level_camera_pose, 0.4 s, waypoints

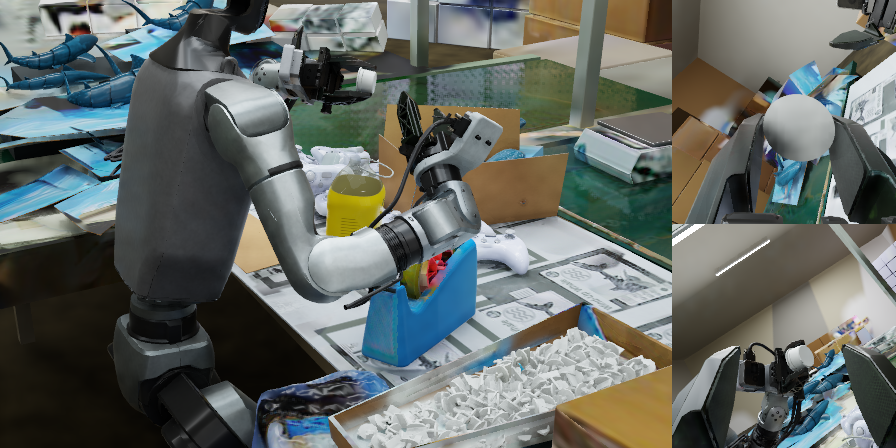R 108 349 1184, -17 -57 80, 68 52 51, 59. L 42 350 1317, 81 -13 -57, -20 85 -48, 34. Camera 642, 0 40 92, 100 0 0
R527587546483443580568552551059 L511587579581487443480585452034

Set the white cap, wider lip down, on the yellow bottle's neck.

R524584551475434571560547565059 L511582574576476439490588453000
